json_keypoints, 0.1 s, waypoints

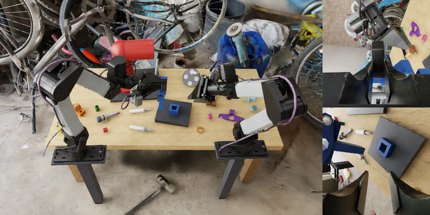R 228 -152 539, 49 68 -54, 18 -69 -70, 38. L 200 -15 654, -26 -96 -5, -20 10 -97, 18. Camera -578 26 1402, 66 -3 -75, -4 -100 0
{"right": {"points": [169.3, -233.7, 604.5, 222.9, -131.9, 559.7, 233.4, -171.5, 519.2]}, "left": {"points": [231.2, 100.8, 660.1, 196.3, -13.1, 635.9, 204.0, -16.9, 673.1]}}

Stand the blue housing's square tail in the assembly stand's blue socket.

{"right": {"points": [169.7, -233.8, 604.9, 223.9, -132.2, 560.6, 234.8, -171.9, 520.3]}, "left": {"points": [239.4, 56.2, 653.8, 191.1, -53.7, 644.4, 190.4, -53.3, 664.4]}}
